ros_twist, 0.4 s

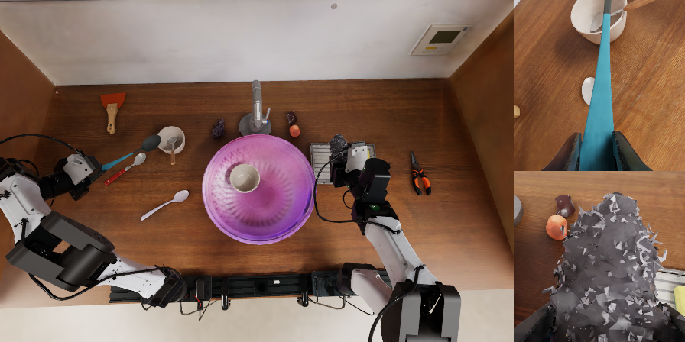R 355 -251 147, 84 10 -53, 13 -99 1, 58. L 325 453 180, 58 -44 -68, -77 -56 -29, 20. Camera 28 25 915, 36 -2 -93, -3 -100 1

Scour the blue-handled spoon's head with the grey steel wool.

right_twist: {linear: {x: 0.030, y: -0.005, z: -0.062}, angular: {x: 0.00, y: -0.02, z: -0.27}}
right_gripper: {position: 0.047}
left_twist: {linear: {x: -0.047, y: 0.004, z: -0.103}, angular: {x: -0.09, y: 0.23, z: 0.14}}
left_gripper: {position: 0.007}
